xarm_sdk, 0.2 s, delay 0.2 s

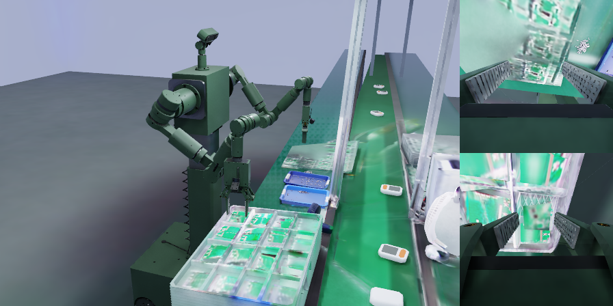R 418 -533 131, 1 0 -100, -99 -10 -1, 63. L 498 416 135, 0 0 -100, 17 -99 0, 85. Base. Head 0 36. Camera 883 -1899 901, -32 88 -34, 94 34 0
right.set_servo_cartesian([418.4, -533.3, 131.2, -179.6, 0.0, -84.1])
right.set_gripper_position(629)
left.set_servo_cartesian([497.7, 415.9, 135.4, -180.0, 0.2, 9.8])
left.set_gripper_position(850)
base.move(0.0, 0.0, 0.0)
head.move(0.0, 35.5)

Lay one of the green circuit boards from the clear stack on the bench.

right.set_servo_cartesian([417.6, -534.8, 126.9, -179.6, 0.0, -84.1])
left.set_servo_cartesian([497.9, 415.9, 135.2, -179.9, 0.3, 9.9])
base.move(-0.1, -0.1, 0.0)
